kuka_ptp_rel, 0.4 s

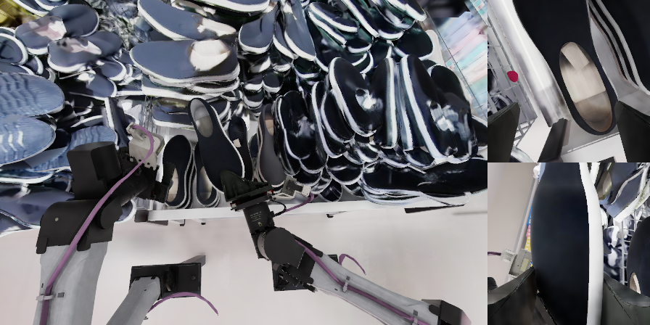R joints 59 56 30 31 43 76, 253 14 307, 96 27 7, 11 -14 -98, 44. L joints 1 65 68 -54 12 21, 276 209 230, 62 -21 -76, -39 -92 -7, 79. Camera 109 -5 764, 35 -4 -94, -5 -100 3

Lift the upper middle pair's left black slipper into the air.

R: PTP_REL {A1 1.15, A2 13.26, A3 -3.17, A4 21.01, A5 12.42, A6 -1.47}
R: GRIP(26.6)
L: PTP_REL {A1 -6.17, A2 8.74, A3 2.70, A4 0.10, A5 -8.38, A6 -16.39}
L: GRIP(80.0)
